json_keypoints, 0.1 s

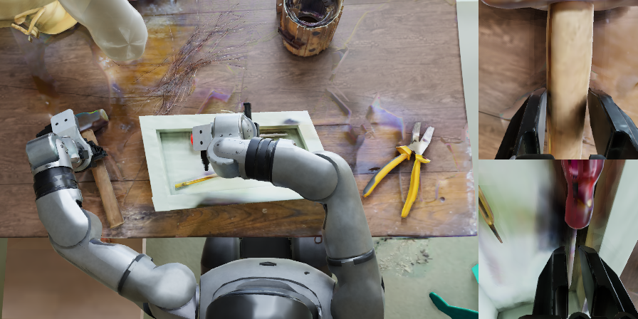R 285 31 79, 13 -14 -98, 99 9 12, 10. L 248 373 22, 11 4 -99, 38 -92 0, 29. Camera 145 -1 858, 12 6 -99, 2 -100 -6
{"right": {"points": [269.3, 47.8, 196.6, 269.7, 30.1, 76.9, 299.7, 32.8, 80.5]}, "left": {"points": [234.4, 368.1, 141.1, 257.6, 350.4, 22.1, 238.7, 396.1, 21.9]}}

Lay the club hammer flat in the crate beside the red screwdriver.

{"right": {"points": [268.3, 48.7, 204.7, 268.9, 31.3, 85.1, 298.3, 33.8, 88.5]}, "left": {"points": [235.5, 368.5, 143.5, 253.1, 365.1, 24.5, 245.5, 383.6, 24.5]}}
